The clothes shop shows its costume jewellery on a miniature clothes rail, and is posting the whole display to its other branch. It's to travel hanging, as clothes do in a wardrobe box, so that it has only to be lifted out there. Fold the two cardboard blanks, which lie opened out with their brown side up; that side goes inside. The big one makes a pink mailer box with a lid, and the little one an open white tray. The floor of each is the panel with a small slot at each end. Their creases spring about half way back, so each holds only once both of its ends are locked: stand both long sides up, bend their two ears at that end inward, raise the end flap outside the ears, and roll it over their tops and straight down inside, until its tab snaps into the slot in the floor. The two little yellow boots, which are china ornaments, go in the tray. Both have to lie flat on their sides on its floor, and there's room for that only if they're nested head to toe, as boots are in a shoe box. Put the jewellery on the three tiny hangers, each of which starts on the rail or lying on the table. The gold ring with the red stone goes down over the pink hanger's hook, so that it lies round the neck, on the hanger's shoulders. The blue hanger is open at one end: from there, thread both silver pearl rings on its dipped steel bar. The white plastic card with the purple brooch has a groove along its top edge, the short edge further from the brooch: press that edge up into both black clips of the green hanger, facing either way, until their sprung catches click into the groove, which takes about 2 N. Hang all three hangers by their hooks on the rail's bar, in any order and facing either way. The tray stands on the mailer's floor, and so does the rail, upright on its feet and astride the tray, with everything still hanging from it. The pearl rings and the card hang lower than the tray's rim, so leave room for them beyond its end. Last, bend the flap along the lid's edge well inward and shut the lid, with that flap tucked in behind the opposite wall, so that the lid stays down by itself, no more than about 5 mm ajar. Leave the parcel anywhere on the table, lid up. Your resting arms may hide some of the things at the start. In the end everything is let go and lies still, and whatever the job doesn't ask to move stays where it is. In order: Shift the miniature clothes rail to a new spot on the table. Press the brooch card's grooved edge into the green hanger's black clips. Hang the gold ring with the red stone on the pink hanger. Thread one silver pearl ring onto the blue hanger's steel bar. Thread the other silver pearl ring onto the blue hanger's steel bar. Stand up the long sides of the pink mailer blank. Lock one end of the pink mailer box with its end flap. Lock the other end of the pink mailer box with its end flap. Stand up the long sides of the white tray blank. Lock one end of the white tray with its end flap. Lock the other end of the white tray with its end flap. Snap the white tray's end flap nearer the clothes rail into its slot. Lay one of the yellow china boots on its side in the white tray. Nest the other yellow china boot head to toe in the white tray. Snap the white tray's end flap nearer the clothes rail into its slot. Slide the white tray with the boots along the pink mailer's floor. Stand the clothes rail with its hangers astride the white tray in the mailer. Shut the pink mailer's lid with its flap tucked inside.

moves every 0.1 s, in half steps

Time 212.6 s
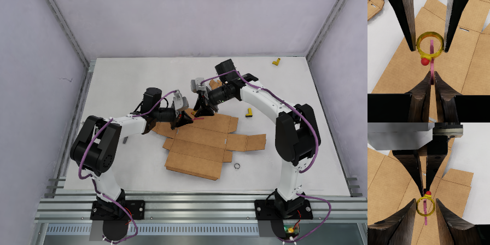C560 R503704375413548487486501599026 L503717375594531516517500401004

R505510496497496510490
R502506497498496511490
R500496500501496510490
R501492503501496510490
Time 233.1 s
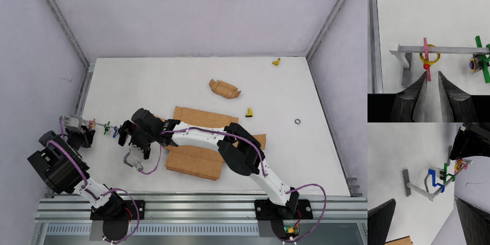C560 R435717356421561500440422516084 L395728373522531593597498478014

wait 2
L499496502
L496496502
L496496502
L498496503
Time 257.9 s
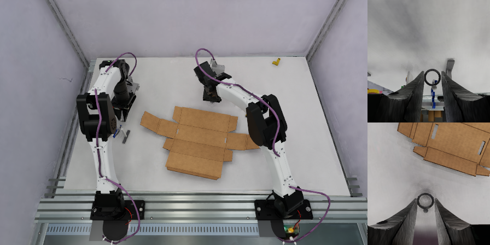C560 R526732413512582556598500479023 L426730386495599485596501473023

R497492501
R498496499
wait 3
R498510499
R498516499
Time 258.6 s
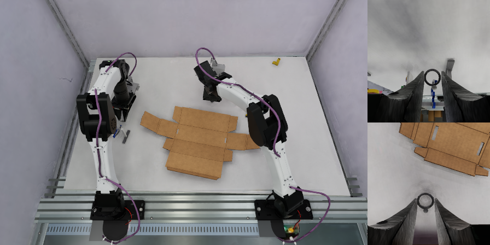C560 R526731413512581557598501479023 L426730385495599485596501473023

R498522499
R498526499
R498524499
R498526499
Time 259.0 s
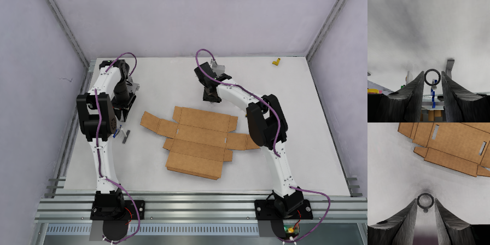C560 R526733413511581557598501479023 L426729385495599485596501473023

R498530499
R498528499
R498522499
R498520499
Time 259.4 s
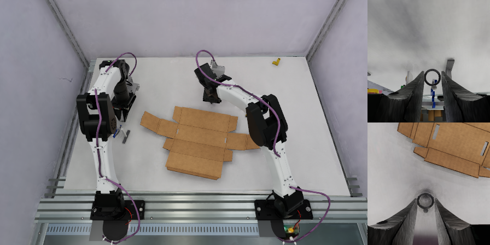C560 R526734414511581558598501479023 L426729385495599485596501473023

R499520497
R499520497
R499522497
R500522496
R500520496
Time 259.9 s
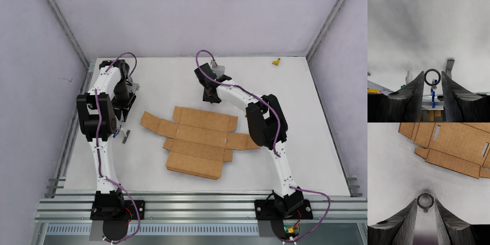C560 R525734414511581558598502479023 L426729385495599485596501473023

R500520496
R499516497
R499516497
R499514497
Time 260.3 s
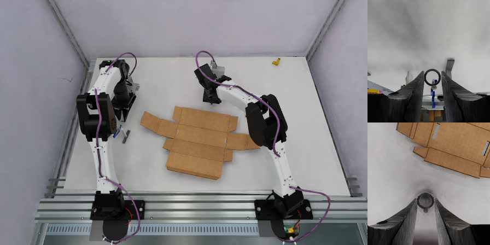C560 R526735414511581558598501479023 L426729385495599485596501473023

R499512497
R498504499
hold
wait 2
R497498501500500500518
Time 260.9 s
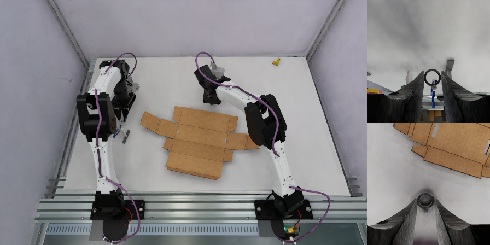C560 R526736413512581557598500479023 L426729385495599485596501473023

R499498502500500500518
R497498501500500500517
R499498502
hold
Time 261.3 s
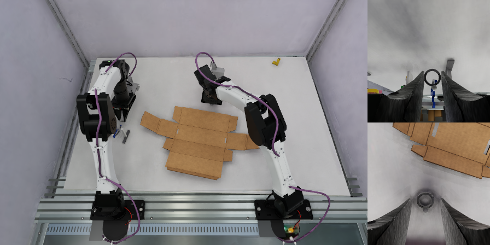C560 R526737413512582557598500479039 L426729385495599485596501473023

R499496502
R499496502
R499496502
R499496502
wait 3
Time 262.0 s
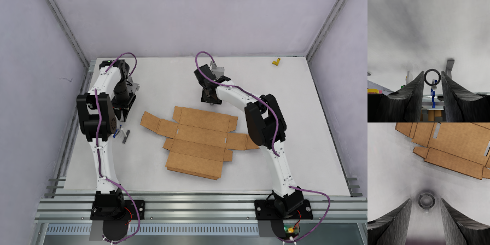C560 R526736414511581557598501479039 L426729385495599485596501473023

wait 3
L503498495500506500490
L504498489500512500490
L504498489500512500490
L504494489503514499490
L507484495508518498490
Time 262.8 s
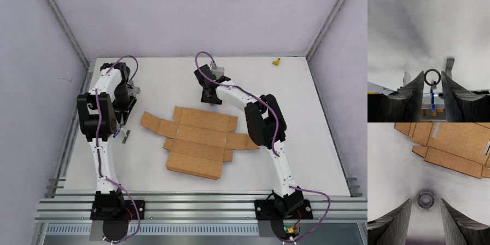C560 R526736413512581557598500479039 L426731382495598481596499471023

L507482500510516499490
L506482506512514500490
L502486513512508500490
L500490512509506501490
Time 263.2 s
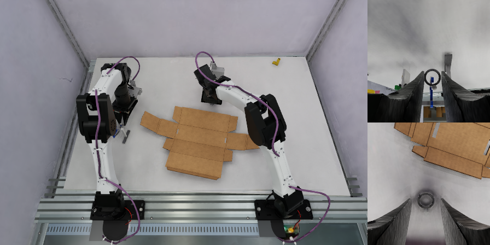C560 R526736413512581557598500479039 L427730381495598482594499466023

L501492510509506501490
L501490510509504501490
L501492510507504500490
L502492508506502501490
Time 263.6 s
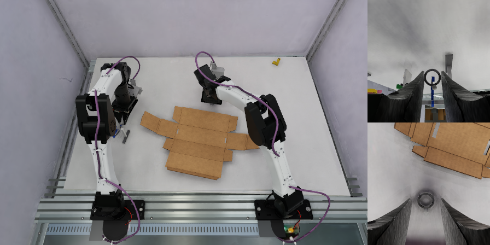C560 R526736413512581557598500479039 L427729382494599485594500465023

L501496505
hold
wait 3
L499502495498504499490
L499504490498508499490
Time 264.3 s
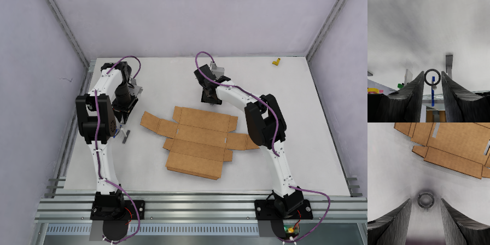C560 R526736413512581557598500479039 L427729382494599486593501464023

L497506485498508499490
L495506481
L494506483
L492506486
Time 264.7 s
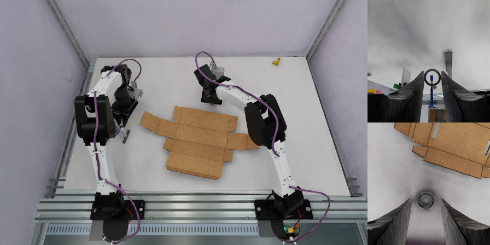C560 R526736413512581557598500479039 L427730379494599485592500461023

L491506488
L489508487
L490508485
L488508484
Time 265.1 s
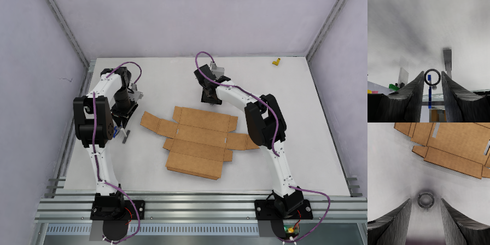C560 R526736413512581557598500479039 L426730377494599485592500460023

L487508486
L485508486
L487508490
L486512492
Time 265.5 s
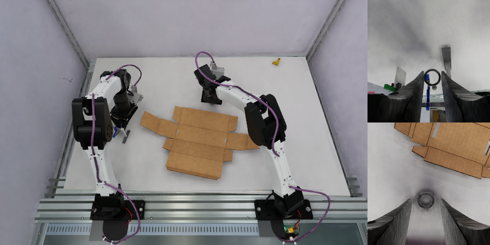C560 R526736413512581557598500479039 L426731375493599486591500459023

L485516494
L485514494
L486510496
L488506500
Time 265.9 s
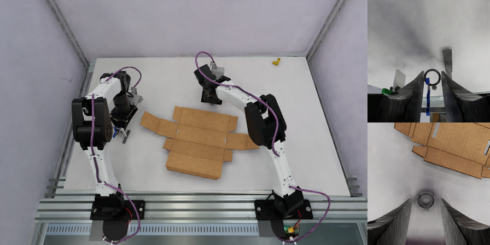C560 R526736413512581557598500479039 L426733374493599486591500459023

L489504498
L489504498
L490502497
L494500499
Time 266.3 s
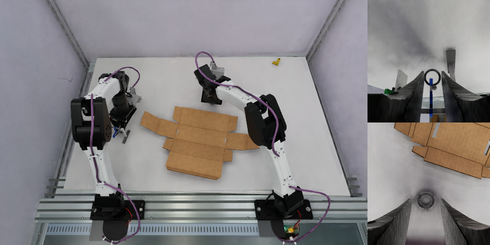C560 R526736413512581557598500479039 L424733374494599486592500460023

hold
hold
hold
L501500498500500500514
L501500498500500500507
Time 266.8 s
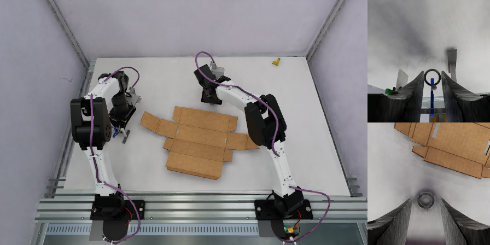C560 R526736413512581557598500479039 L424733374494599486592500460028

L501500498500500500507
hold
hold
hold
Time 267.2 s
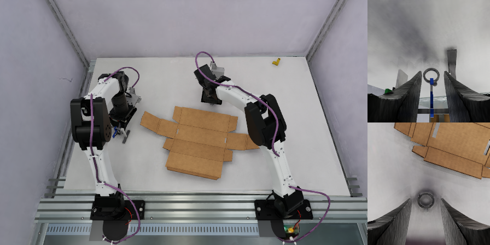C560 R526736413512581557598500479039 L424733374494599486592500460030

hold
hold
hold
hold
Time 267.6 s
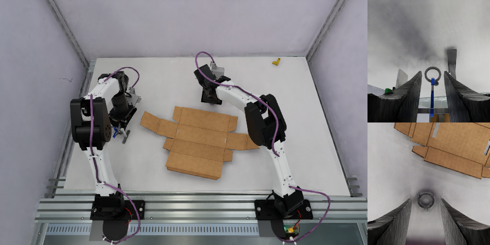C560 R526736413512581557598500479039 L424733374494599486592500460030

hold
hold
hold
hold
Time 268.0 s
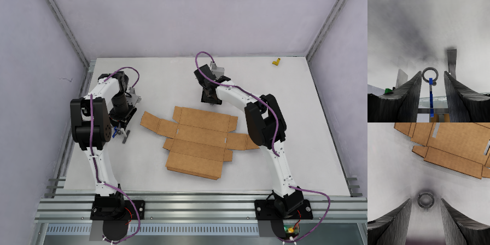C560 R526736413512581557598500479039 L424733374494599486592500460030

L506492513
L513484526
L517476538
L521474547
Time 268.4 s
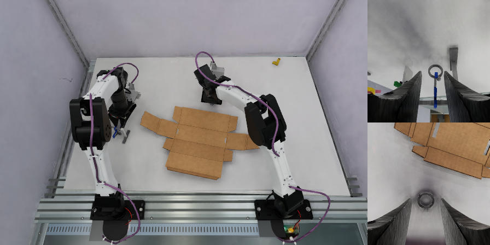C560 R526736413512581557598500479039 L424730377494599489592502460030

L523484539493498500500
L528490531488498500500
L522498513487498499500
L518502501488498500500
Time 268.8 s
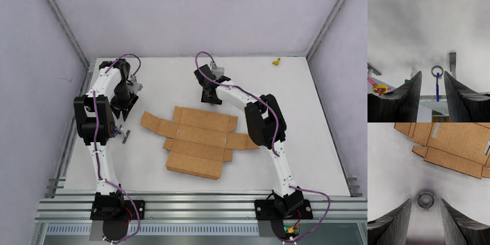C560 R526736413512581557598500479039 L426726385493599492591503460030

L512508491488496500500
L510512492488496500500
L511512497491498499500
L510512499493498500500
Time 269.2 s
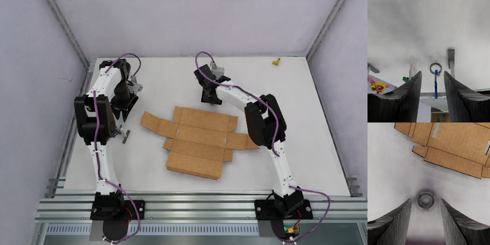C560 R526736413512581557598500479039 L426726383493599489592502460030

L509512501495498501500
L507508500
hold
hold
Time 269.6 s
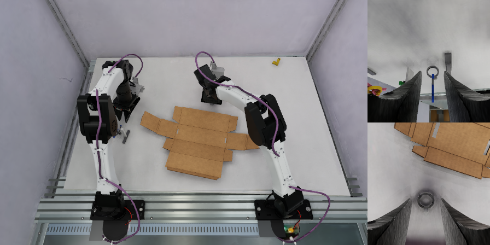C560 R526736413512581557598500479039 L428727383493599486592501461030

hold
hold
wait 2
R501464498 L498462499
R501426498 L498426499
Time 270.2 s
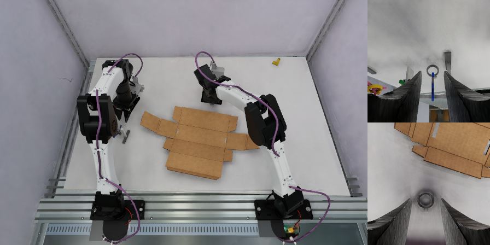C560 R526736413512582557598500479039 L428727383493599486592501461030

R501428498 L510400503503500502500
R501442498 L521394503505500503500
R550448474492498498509 L566420511518498513500
R596440454484498495509 L604446524531496523500
